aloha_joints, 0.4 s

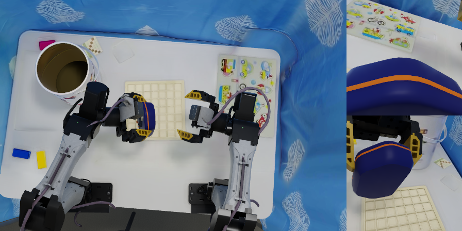R joints -10 70 54 -58 -70 -81, 241 -111 229, 24 92 -32, 97 -21 13, 94. L joints -18 75 49 -29 58 36, 237 7 187, 4 -90 -44, -97 -15 21, 85. Camera 81 -79 1364, 14 0 -99, 1 -100 0
[-0.309, 1.306, 0.856, -0.500, 1.007, 0.626, 0.91, -0.167, 1.227, 0.935, -1.008, -1.230, -1.419, 1.00]

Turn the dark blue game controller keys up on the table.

[-0.296, 1.234, 0.896, -0.780, 0.743, 0.666, 0.84, -0.334, 1.039, 0.897, -1.009, -0.952, -1.331, 1.00]
